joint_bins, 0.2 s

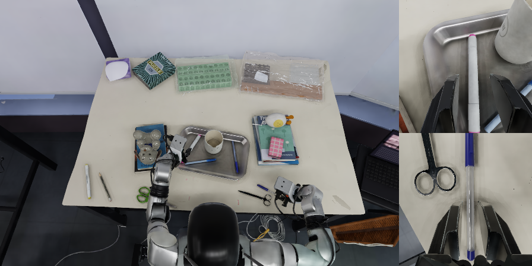R joints -6 -65 4 2 12 23 68, 228 -266 14, 22 42 -88, 88 -48 -1, 16. L joints -46 22 -3 7 -7 63 -30, 409 106 59, 67 -42 -61, -48 -87 8, 32. Camera -29 23 1052, 45 3 -89, 2 -100 -2

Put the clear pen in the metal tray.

128 128 128 129 128 127 129 20 149 129 145 98 122 126 127 104
